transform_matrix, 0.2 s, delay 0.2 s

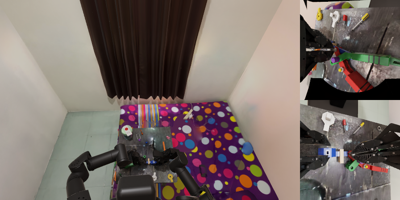R 387 -117 39, -3 49 -87, 100 5 -1, 27. L 386 -29 66, 18 -44 -88, 93 36 1, 7. Camera -40 -46 1335, 65 -2 -76, 0 -100 2
right matrix: -0.039 0.999 -0.028 0.387 0.869 0.047 0.492 -0.117 0.493 -0.005 -0.870 0.039; gripper: 0.027
left matrix: -0.318 0.931 0.178 0.386 0.822 0.364 -0.437 -0.029 -0.472 0.007 -0.882 0.066; gripper: 0.007

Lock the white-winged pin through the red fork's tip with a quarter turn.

right gripper: 0.000
left matrix: -0.537 0.791 0.293 0.385 0.696 0.611 -0.376 -0.031 -0.477 0.002 -0.879 0.067; gripper: 0.000
